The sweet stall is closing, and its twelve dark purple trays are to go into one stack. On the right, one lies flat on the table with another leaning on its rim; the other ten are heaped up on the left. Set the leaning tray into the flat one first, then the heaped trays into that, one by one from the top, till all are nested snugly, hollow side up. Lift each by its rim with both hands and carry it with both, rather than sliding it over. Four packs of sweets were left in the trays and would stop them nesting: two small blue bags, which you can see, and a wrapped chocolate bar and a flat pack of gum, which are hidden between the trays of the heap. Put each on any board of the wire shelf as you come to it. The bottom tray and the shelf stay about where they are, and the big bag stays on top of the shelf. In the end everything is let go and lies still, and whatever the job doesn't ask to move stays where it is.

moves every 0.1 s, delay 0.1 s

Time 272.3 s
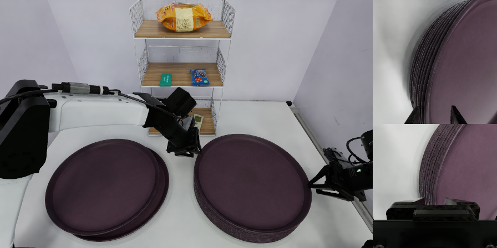C541 R594624322455585526417449522033 L510622349555583509583447484032

R488467506499498508500 L476473488499509502500
R472471504496494512500 L463479487498509503500
R458481501494493515500 L450492485497510504500
R451486501493493515500 L444504482496511505500
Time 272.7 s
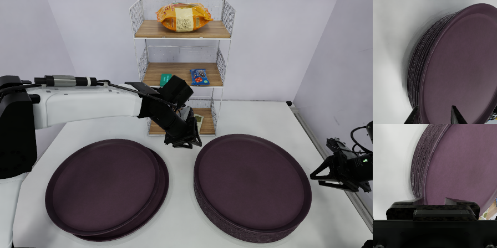C541 R591616324451584524417447516033 L507612352557581512582445483033

R451489503493497515500 L444515478494512507500
R452489506494500514500 L446519476494513506500
R452489509494501513500 L447518475494514505500
R452490511495502512500 L446516475494514504500
